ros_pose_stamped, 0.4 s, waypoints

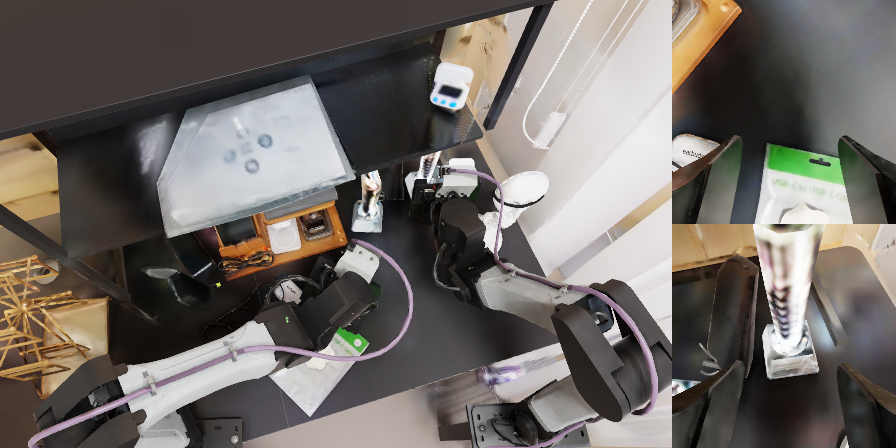R 437 -180 135, 98 -3 -19, -3 -100 0, 65. L 237 16 103, 66 -34 -67, -53 -84 -10, 67. Camera -14 28 907, 44 -1 -90, -4 -100 -2
right_pose: {position: {x: 0.4373, y: -0.1804, z: 0.1349}, orientation: {x: 0.771, y: -0.011, z: 0.637, w: 0.012}}
right_gripper: {position: 0.0654}
left_pose: {position: {x: 0.2373, y: 0.0162, z: 0.1028}, orientation: {x: 0.872, y: -0.273, z: 0.400, w: 0.069}}
left_gripper: {position: 0.0667}

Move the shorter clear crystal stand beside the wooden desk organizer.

right_pose: {position: {x: 0.4937, y: -0.1824, z: 0.1350}, orientation: {x: 0.701, y: -0.010, z: 0.713, w: 0.016}}
right_gripper: {position: 0.0649}
left_pose: {position: {x: 0.3355, y: -0.0274, z: 0.1273}, orientation: {x: 0.803, y: -0.114, z: 0.583, w: 0.050}}
left_gripper: {position: 0.0665}
